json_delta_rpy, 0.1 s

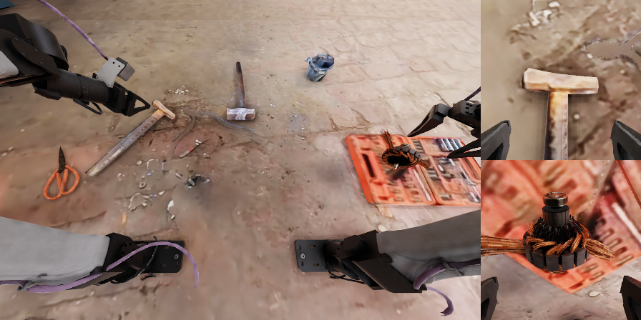R 268 -508 142, -11 7 -99, -68 -73 3, 89. L 447 333 115, 54 -29 -79, -55 -83 -6, 70. Camera 97 -1 448, 38 -1 -92, -1 -100 0

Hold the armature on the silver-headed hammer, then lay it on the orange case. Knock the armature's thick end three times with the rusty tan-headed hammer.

{"right": {"grip": 1.00}, "left": {"position": {"x": -0.1, "y": -0.2, "z": -0.5}}}
